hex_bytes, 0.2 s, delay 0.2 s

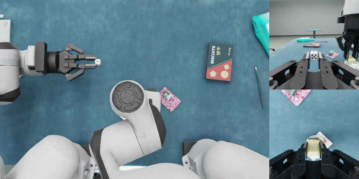R 2 803 63, 2 100 1, -1 1 -100, 24. L -132 747 212, 100 3 3, 2 2 -100, 16. Camera 868, 2 99 16, 100 -2 0

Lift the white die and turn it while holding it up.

805801801800800800FFF7FB7FB7FA800800800FEA
